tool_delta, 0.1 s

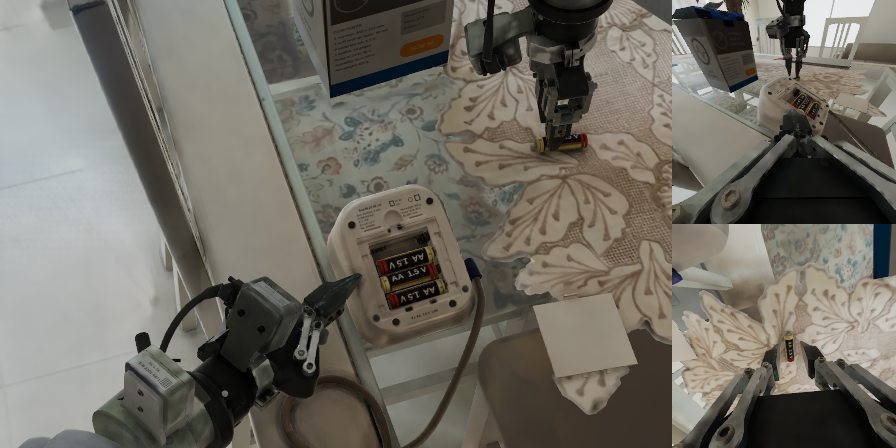R 201 780 614, 9 100 1, -14 0 99, 32. L 16 759 437, 64 23 73, 75 1 -66, 0. Camera 815, 0 84 55, 100 0 0

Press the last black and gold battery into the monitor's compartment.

R502499507500500500499 L486502501500496499500
